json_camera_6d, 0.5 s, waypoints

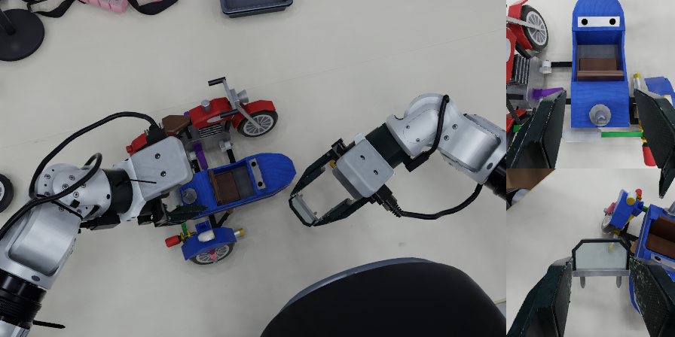R 68 45 603, -73 60 31, -62 -78 6, 41. L -74 23 610, 67 -1 74, 31 91 -27, 52. Camera 684, 0 -34 -94
{"right": {"position": [0.068, 0.045, 0.603], "rotation": [-0.285, 0.146, -0.947, -0.618, -0.784, 0.065], "gripper": 0.041}, "left": {"position": [-0.074, 0.023, 0.610], "rotation": [0.671, -0.411, -0.617, 0.311, 0.912, -0.268], "gripper": 0.052}}

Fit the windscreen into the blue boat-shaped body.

{"right": {"position": [0.022, 0.008, 0.596], "rotation": [-0.127, -0.097, -0.987, -0.417, -0.898, 0.142], "gripper": 0.030}, "left": {"position": [-0.074, 0.023, 0.609], "rotation": [0.671, -0.410, -0.618, 0.310, 0.912, -0.268], "gripper": 0.052}}
